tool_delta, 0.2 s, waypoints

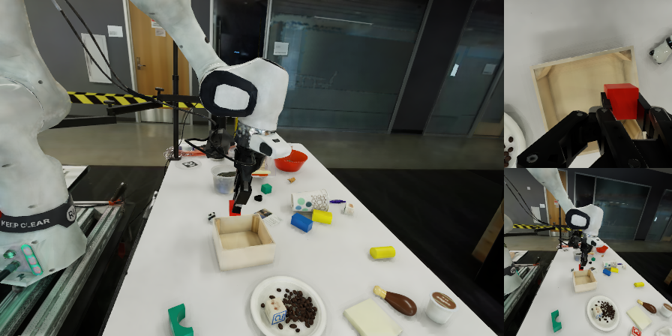R -10 343 535, -15 99 0, -10 -1 99, 28. Camera 463, 4 40 91, 100 -9 0

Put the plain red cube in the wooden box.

R508480505503502488472
